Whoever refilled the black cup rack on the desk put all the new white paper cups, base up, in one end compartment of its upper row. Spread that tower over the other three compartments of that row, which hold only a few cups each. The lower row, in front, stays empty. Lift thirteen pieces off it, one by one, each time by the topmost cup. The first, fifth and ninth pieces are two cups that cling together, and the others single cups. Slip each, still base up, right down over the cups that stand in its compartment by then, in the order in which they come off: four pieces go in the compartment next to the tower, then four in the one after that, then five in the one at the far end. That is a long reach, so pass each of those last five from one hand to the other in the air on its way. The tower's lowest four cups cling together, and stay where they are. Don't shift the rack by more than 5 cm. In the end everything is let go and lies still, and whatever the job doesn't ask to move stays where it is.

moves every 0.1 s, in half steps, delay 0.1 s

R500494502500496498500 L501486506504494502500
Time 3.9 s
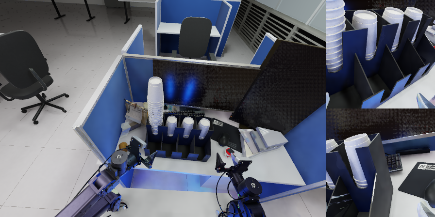C547 R590671324487508599596527510088 L490661327566525571575482436088

R499488506502494498500 L501470510506486501500
R493468511505482494500 L500432524514470503500
R491450517509474491500 L497406536520458502500
R486434523513464489500 L494388545524446504500
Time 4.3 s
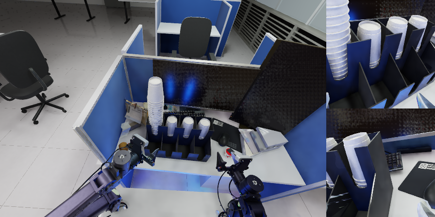C547 R591668326482510598596525515088 L492651330556521580583489445088

R482430530515458487500 L492380547526442504500
R481428534517454485500 L492374551526444504500
R481430538517454483500 L490372553524448504500
R482436544519456484500 L493374555520460502500
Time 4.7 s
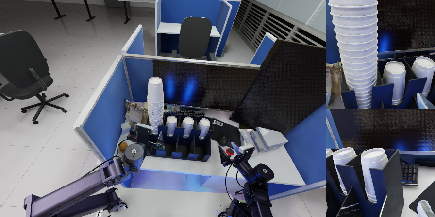C547 R589657334459507591590518540088 L492629340525508596597498475088

R484444548519458484500 L495376557516468503500
R488454547517462487500 L499382560510478503500
R490460545515464487500 L501386562506486503500
R491468537513472489500 L503408554502494504500
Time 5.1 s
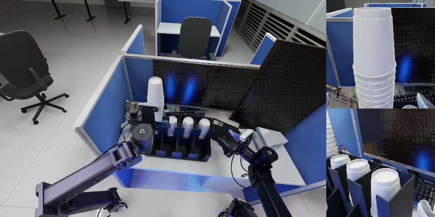C547 R587650345439504579579508561088 L493605352508500600600500492088

R490474529511476491500 L506426548
R491482517510484495500 L505454532
R495488508508488495500 L504472520
R496490502504492498500 L503488508
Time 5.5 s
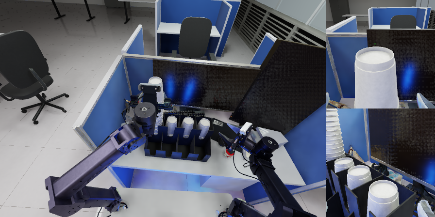C547 R587647349432503573573503568088 L493594359508500600600500492088

R496492500 L500494504
R498496498
hold
R498498498
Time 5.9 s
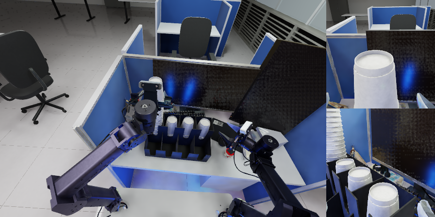C547 R587646350431503572572502569088 L494594359508500600600501492088

R498498498
hold
hold
hold
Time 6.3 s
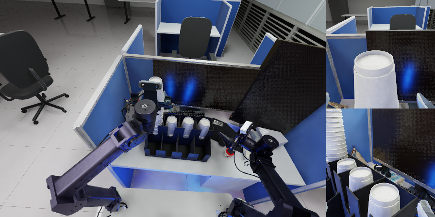C547 R587646349430503571571502570088 L494593359508500600600501492088

hold
L499498514
L500498528
L505498554
L508496574
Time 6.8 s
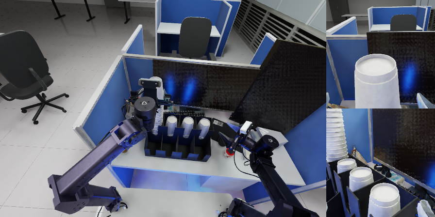C547 R587646349430503571571502570088 L493593365508501600600502492088

L508496574500502500491
L507496562500502498491
L505496540500502498493
L504496526
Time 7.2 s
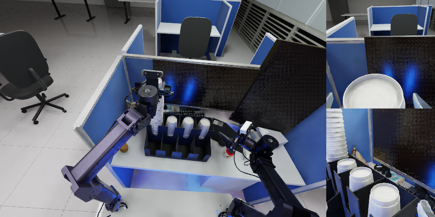C547 R587646349430503571571502570088 L494593377508501600600502492079

L503498510500502498477
L502500504500500498478
L500500500500500498488
L500500500502500498495
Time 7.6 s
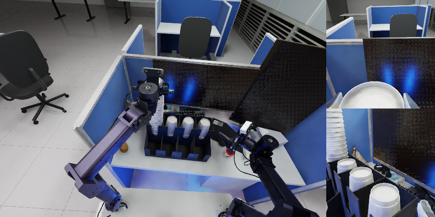C547 R587646349430503571571502570088 L495592379509501600600502491061

L500500500502500498495
L500498500500500498495
L500482496500500500505
L500466496
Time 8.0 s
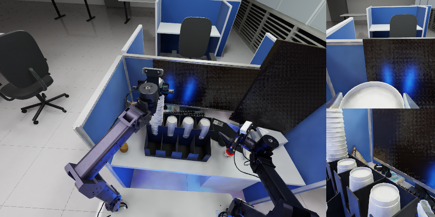C547 R587646349430503571571502570088 L495591379509501600600502491061

L499426488508500499500
L498398480516500499500
L499382468526498500500
L499382462532498499500
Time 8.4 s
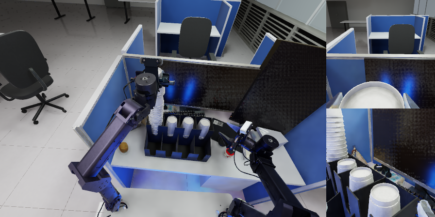C547 R587646349430503571571502570088 L494573375509491599600499491061

L523416446524498502500
L544446430518498500500
L569478416508498501500
L576494407
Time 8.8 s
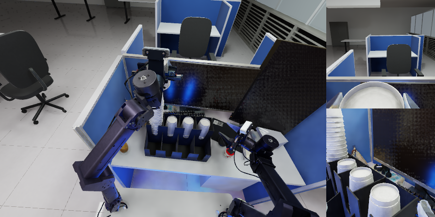C547 R587646349430503571571502570088 L503561362510479597599501490061

L571524436496496500500
L562550473490496503500
L548582522484494503500
L538602551480498502500
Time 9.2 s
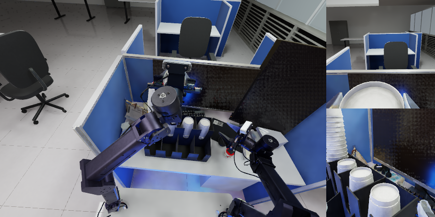C547 R587646349430503571571502570088 L516569355510483598600503491061

L530616568478498500500
L530622570478500500500
L527628560484502499500
L521632552488504497500
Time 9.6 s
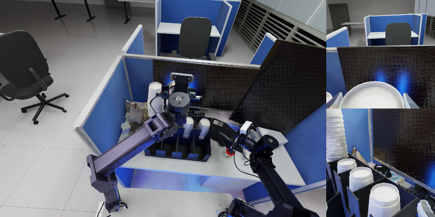C547 R587646349430503571571502570088 L521594367508498600600505492061

L505626538494502495500
L492616529499500490500
L490598521505500490500
L491584517505502492500
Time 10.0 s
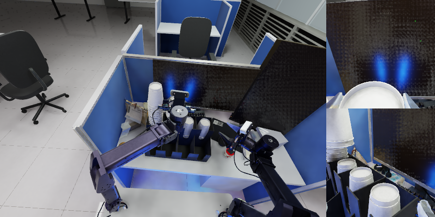C547 R587646349430503571571502570088 L521621374508504600600505492061

L493550511505502492500
L494524504505500492500
L496502500505500492500
L498496500
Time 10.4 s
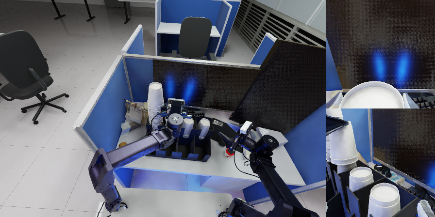C547 R587646349430503571571502570088 L520630376509502600600503491061

L498492500
L498494500
L498494498
L498494498
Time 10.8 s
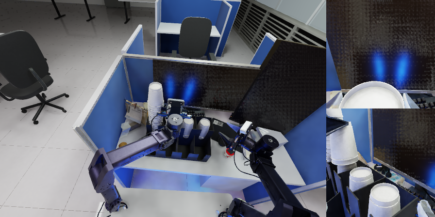C547 R587646349430503571571502570088 L520630376509502600600502491061

L498494498
L498496500
hold
hold
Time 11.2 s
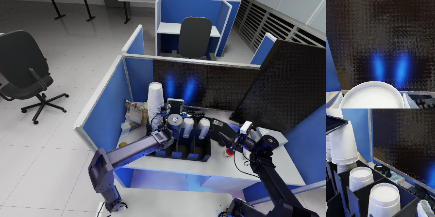C547 R587646349430503571571502570088 L520629376509501600600501491061

hold
L500512500
L500524500498500502500
L500548502
L502566502
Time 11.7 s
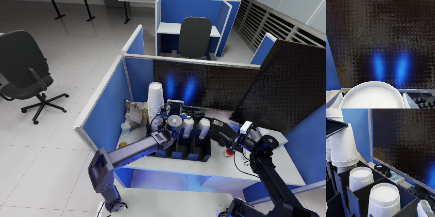C547 R587646349430503571571502570088 L520633375509502600600502491061

L502578502
L504580504
L504568506
L504560506
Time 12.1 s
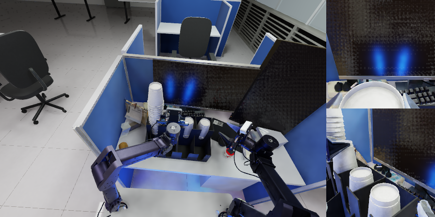C547 R587646349430503571571502570088 L520648376509502600600503491061

L502542504
L502528502
L502514502502500500517
L502510502500500500517
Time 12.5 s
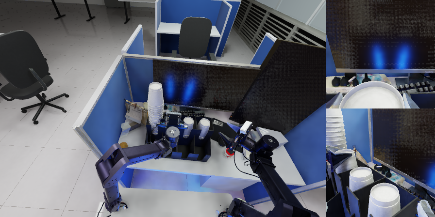C547 R587646349430503571571502570088 L520653376509501600600501491066

L501498486500500502511
L497490470
L492464432
L488446405
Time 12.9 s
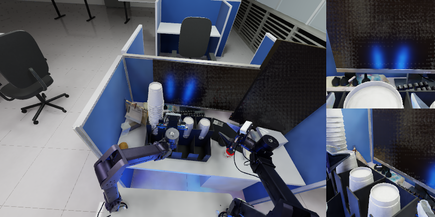C547 R587646349430503571571502570088 L519650370509500600600500491076

L471424416
L453414444497496506500
L436404479497496508506
L430398500497498506506
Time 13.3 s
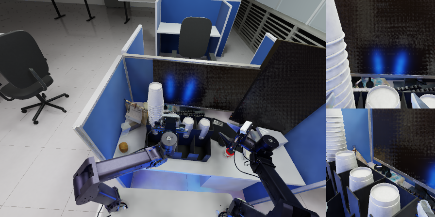C547 R587646349430503571571502570088 L512631358509499600600498491079

L431400512497500508506
L433402512497500508500
L443416509495502508500
L451428508495502508500
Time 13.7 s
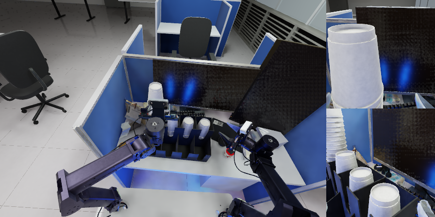C547 R587646349430503571571502570088 L498608360508498600600498492084

L470458507495502508500
L484480505495502508500
L496498504495502506500
L500506504497500506500
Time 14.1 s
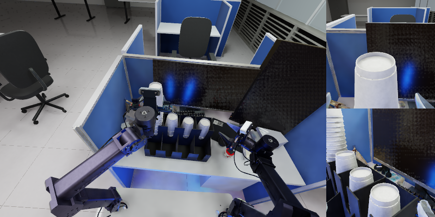C547 R587646349430503571571502570088 L493601360508499600600500492085

L504510504
L504508504
L504508504
L504508504
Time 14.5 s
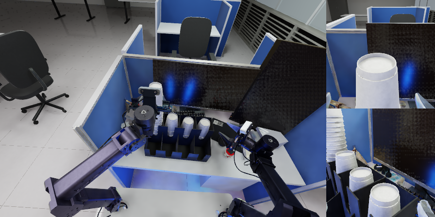C547 R587646349430503571571502570088 L493601361508500600600500492085

L502506502
hold
hold
hold
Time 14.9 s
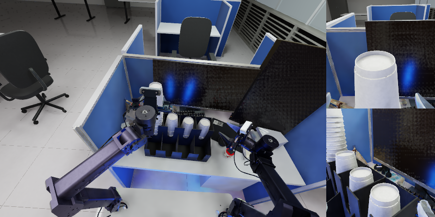C547 R587646349430503571571502570088 L493602361508501600600502492085

L501500514
L502500526
L506500552
L508496570
L508494568502502498495
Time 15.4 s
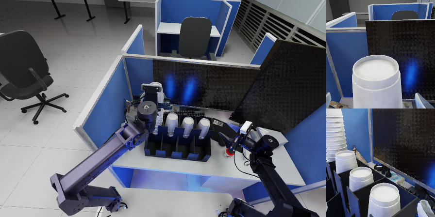C547 R587646349430503571571502570088 L494602370507502600600503493085

L509494557502504498495
L507492538502504496495
L506492524
L503494510502502498478
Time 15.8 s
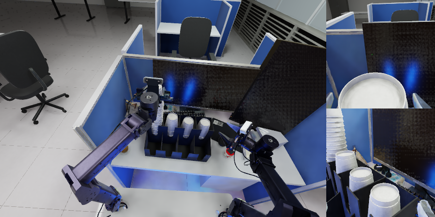C547 R587646349430503571571502570088 L495602378508502600600503492079

L500496502502500498479
L500498500502500498488
L500496500502500498495
L500496500502500498495
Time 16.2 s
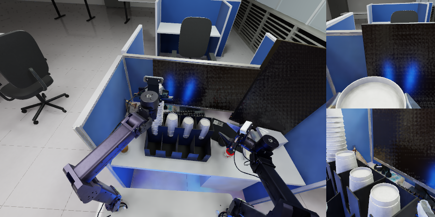C547 R587646349430503571571502570088 L495602379508502600600502492063

L500498500502500498495
L500480498502500498505
L500464496
L499422490506500499500
L499394486510500499500
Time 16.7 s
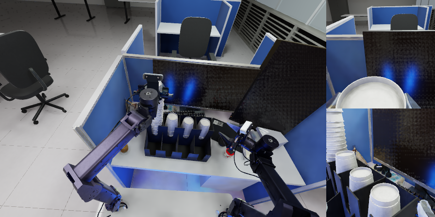C547 R587646349430503571571502570088 L495594378508499600600500492063

L500382478516500501500
L502386474520500502500
L532426457514500505500
L559460441506500505500
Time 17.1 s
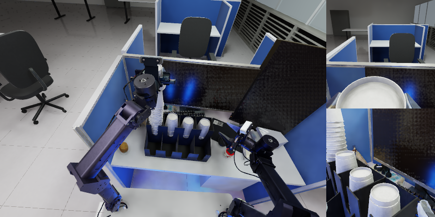C547 R587646349430503571571502570088 L496571373508485599600499492063

L584492427
L589504418
L578532449496496502500
L565560484490496503500
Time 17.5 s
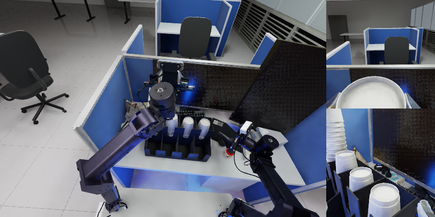C547 R587646349430503571571502570088 L514571358510485598599501490063

L542584526486496503500
L532592545484500501500
L521606558486500499500
L521622560486502499500
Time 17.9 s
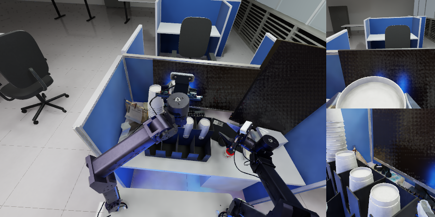C547 R587646349430503571571502570088 L520590365507495600600504493063

L514632551490502497500
L503628540494502495500
L494610529499502494500
L488588521503502492500
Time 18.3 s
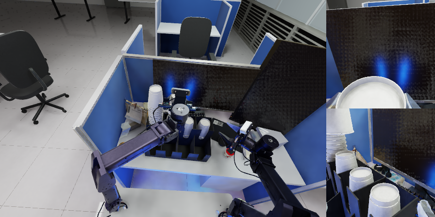C547 R587646349430503571571502570088 L522618374507503600600506492063

L489554511503502492500
L493530507503502492500
L496506502503502494500
L498496500
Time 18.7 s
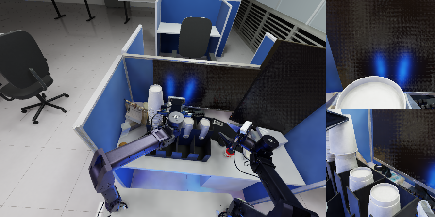C547 R587646349430503571571502570088 L520627376508502600600503492063

L500492498
L500494498
L500494498
L500494498
L498494498
L500496498
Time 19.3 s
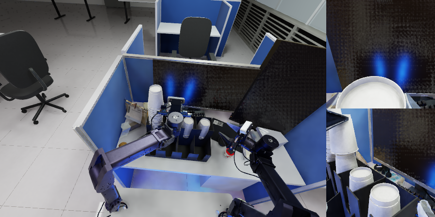C547 R587646349430503571571502570088 L520626376508501600600502492063

hold
hold
hold
L500514502
L500528502
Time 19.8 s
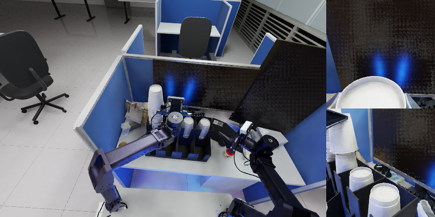C547 R587646349430503571571502570088 L520627376508501600600502492063

L502552500
L502568502498500500500
L502578502
L500580504
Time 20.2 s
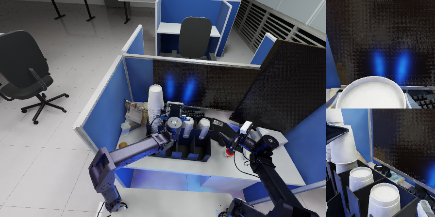C547 R587646349430503571571502570088 L520638375509502600600502491063

L500572504
L503562506
L502542504
L500530504
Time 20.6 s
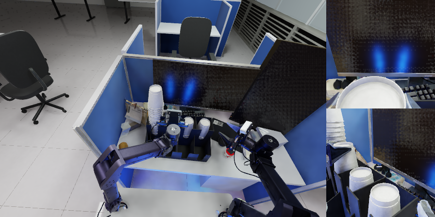C547 R587646349430503571571502570088 L520650376509502600600502491063

L500514502500500500516
L500510502500500500516
L499500488500500502511
L498492472
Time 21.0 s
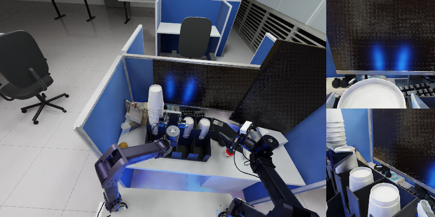C547 R587646349430503571571502570088 L520652376509502600600502491078

L493468438
L490450410
L473432416
L457424437496496504500
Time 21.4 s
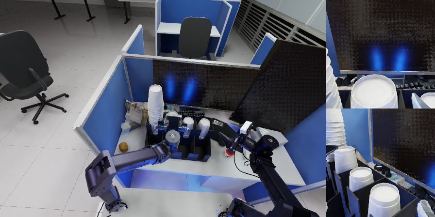C547 R587646349430503571571502570088 L519641361511500599599500489078

L436416473497496506505
L428410498499496506505
L425408510499500506505
L429410512499500506500
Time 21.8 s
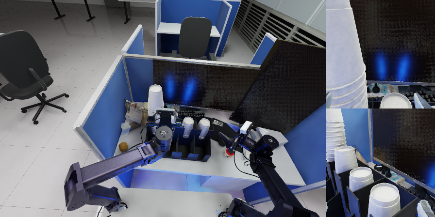C547 R587646349430503571571502570088 L505621359508499600600498492083

L439424509497502508500
L451440508497502508500
L468466507495502508500
L482482506497502506500
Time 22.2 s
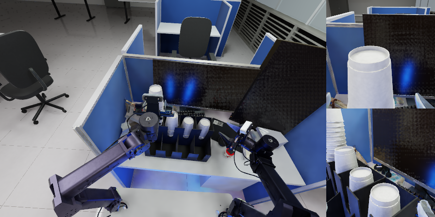C547 R587646349430503571571502570088 L494606360508499600600499492084

L494498504497502506500
L500504502
L502506502
L500504502
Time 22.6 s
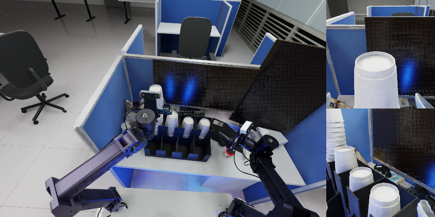C547 R587646349430503571571502570088 L493605361509500600600500491084

L502504502
L502504502
L500504502
L500504502
